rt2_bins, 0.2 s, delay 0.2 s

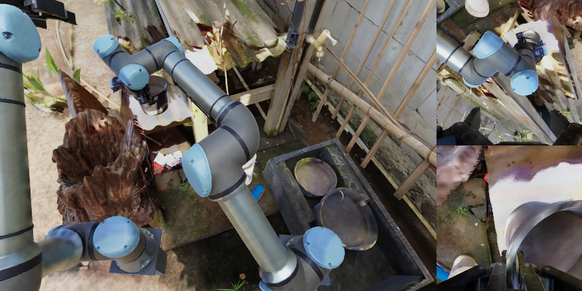R 548 310 518, 20 -18 -96, 95 26 15, 13. L 374 386 956, 67 -29 -68, 16 96 -24, 88. Camera -163 -15 1269, 55 4 -83, 5 -100 -1

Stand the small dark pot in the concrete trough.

0 128 128 127 128 128 128 254 128 128 128 128 128 128 0
